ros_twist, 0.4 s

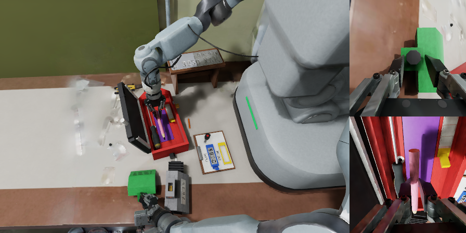R 423 -72 117, -6 26 -96, -98 -21 0, 14. L 507 258 50, 50 -57 -65, -1 -76 66, 34. Camera 379 439 911, -3 -54 -84, -100 8 -1

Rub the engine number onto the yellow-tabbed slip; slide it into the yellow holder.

right_twist: {linear: {x: -0.106, y: -0.045, z: 0.040}, angular: {x: 0.00, y: -0.01, z: 0.00}}
right_gripper: {position: 0.000}
left_twist: {linear: {x: -0.019, y: 0.023, z: 0.068}, angular: {x: 0.00, y: 0.00, z: 0.01}}
left_gripper: {position: 0.034}
